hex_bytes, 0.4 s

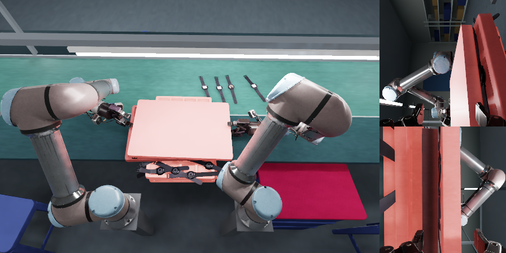R 202 934 572, -100 -4 1, 4 -100 0, 74. L -293 889 581, 90 0 -43, 0 100 0, 75. Camera 1056, 1 85 53, 100 -1 0

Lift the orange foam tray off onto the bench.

82B97182688D7EE7F4277800800800800800800275
